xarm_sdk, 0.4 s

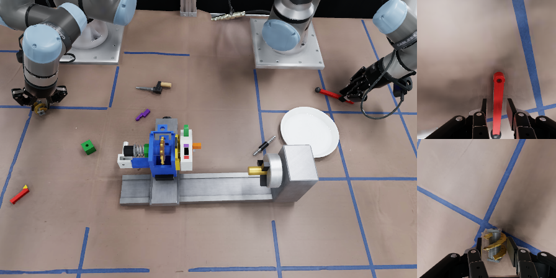R 327 -449 28, -7 -42 -90, -40 84 -36, 39. L 258 529 21, -13 -35 -93, 93 -36 0, 29. Camera 869 17 792, -49 6 -87, 2 100 5
right.set_servo_cartesian([327.2, -449.1, 28.4, -158.0, -13.1, -159.6])
right.set_gripper_position(379)
left.set_servo_cartesian([258.4, 529.2, 21.2, 179.8, 22.2, 68.9])
left.set_gripper_position(278)

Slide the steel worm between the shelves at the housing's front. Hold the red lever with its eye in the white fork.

right.set_servo_cartesian([326.8, -450.4, 24.6, -158.0, -13.1, -160.1])
right.set_gripper_position(4)
left.set_servo_cartesian([258.7, 526.2, 18.2, 179.8, 22.2, 68.9])
left.set_gripper_position(2)
